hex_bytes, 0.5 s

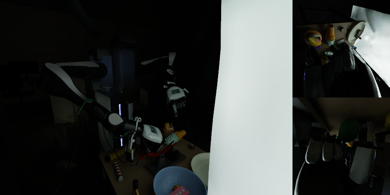R 17 391 566, 7 58 81, -100 0 9, 52, tips 48 110 64, 49 34 70, 27 74 -2, 39 71 -18, 48 69 -36. L 158 280 723, -30 95 -8, 26 0 -97, 36, tips 32 -110 65, 36 -40 73, 25 -74 9, 40 -72 -4, 57 -69 -15. Camera 411, 0 25 97, 100 0 0

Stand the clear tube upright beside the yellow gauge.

7568187CE7FAAB87FF646800800800800800800800800800800800800800800800800800800800800800948800800800800800800800800800800800800800800800
